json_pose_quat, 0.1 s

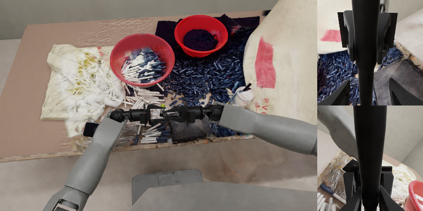R 402 1 208, 4 100 -1, 87 -3 50, 22. L 423 6 166, -4 -100 -1, -87 4 -49, 50. Base. Head -6 66. Camera 165 55 841, 41 -4 -91, -10 -100 0
{"right": {"position": [0.402, 0.001, 0.208], "rotation": [0.341, -0.368, -0.607, -0.616], "gripper": 0.022}, "left": {"position": [0.423, 0.006, 0.166], "rotation": [0.367, 0.344, -0.620, 0.602], "gripper": 0.050}, "base": [0.000, 0.000, 0.000], "head": [-0.101, 1.150]}

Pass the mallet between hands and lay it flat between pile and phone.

{"right": {"position": [0.401, 0.001, 0.208], "rotation": [0.343, -0.366, -0.609, -0.615], "gripper": 0.000}, "left": {"position": [0.425, 0.006, 0.167], "rotation": [0.366, 0.346, -0.617, 0.605], "gripper": 0.007}}
